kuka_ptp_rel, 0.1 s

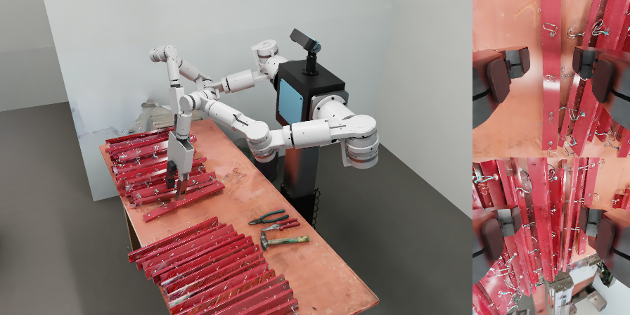R joints 164 -74 67 66 -117 119 -149, 514 -255 176, 3 43 -90, -2 90 43, 101. L joints -165 -115 166 -40 -58 86 -76, 623 -10 97, 17 -4 -98, 19 -98 7, 78. Camera 871 1474 1298, -28 -78 -56, -94 34 0

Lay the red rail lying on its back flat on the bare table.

L: PTP_REL {A1 0.94, A2 0.22, A3 0.00, A4 -0.88, A5 0.84, A6 -0.05, A7 -0.52}
L: GRIP(78.1)
